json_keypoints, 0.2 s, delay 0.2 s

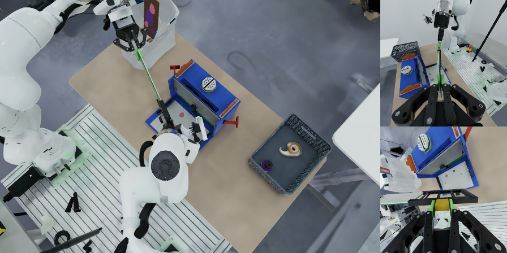R 406 -34 300, 41 36 -84, -30 -81 -50, 35. L 508 230 360, -32 -82 -47, -93 37 -1, 6. Camera 255 -259 1183, 21 20 -96, 68 -73 0
{"right": {"points": [357.2, -77.2, 400.7, 414.2, -11.3, 313.8, 397.7, -56.0, 286.4]}, "left": {"points": [546.1, 328.9, 417.2, 495.7, 235.0, 360.2, 520.3, 225.4, 360.5]}}

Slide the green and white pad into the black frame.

{"right": {"points": [357.1, -77.2, 400.6, 408.8, -25.5, 304.9, 402.8, -41.8, 295.0]}, "left": {"points": [544.0, 323.5, 414.6, 496.7, 228.3, 357.9, 515.4, 221.1, 358.2]}}
